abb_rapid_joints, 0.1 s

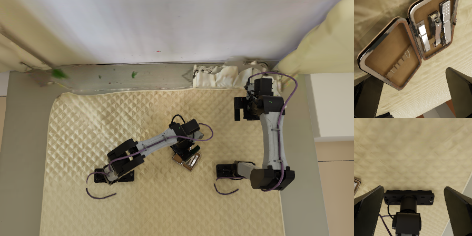R joints -5 83 80 -77 -1 -5, 242 -329 187, 16 0 -99, 0 -100 0, 86. L joints -62 117 78 -49 29 -12, 82 -35 38, -42 -26 -87, -67 -56 49, 86. Camera 70 -11 1111, 19 -1 -98, -3 -100 0
T_ROB_R: MoveAbsJ [-5.0,83.5,79.6,-76.8,-1.1,-4.6], vmax, fine, tool0;
T_ROB_R: g_MoveTo 86.0;
T_ROB_L: MoveAbsJ [-62.0,117.1,78.4,-49.4,29.3,-11.7], vmax, fine, tool0;
T_ROB_L: g_MoveTo 85.9;

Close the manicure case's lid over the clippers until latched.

T_ROB_R: g_MoveTo 87.0;
T_ROB_L: MoveAbsJ [-62.5,117.0,78.4,-44.6,30.7,-14.2], vmax, fine, tool0;
T_ROB_L: g_MoveTo 85.7;
